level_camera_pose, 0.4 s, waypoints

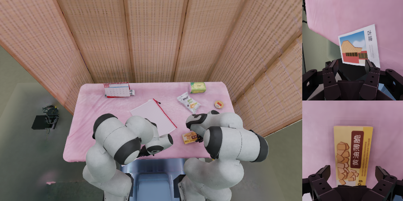R 340 1203 425, -19 98 -6, 30 0 -95, 85. L -106 1202 270, -72 68 -16, 66 74 16, 54. Camera 1256, 1 85 52, 100 -1 0
R585801356481598494530500405085 L474801317428568484566574516054

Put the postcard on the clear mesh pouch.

L479804312416555501555584500045
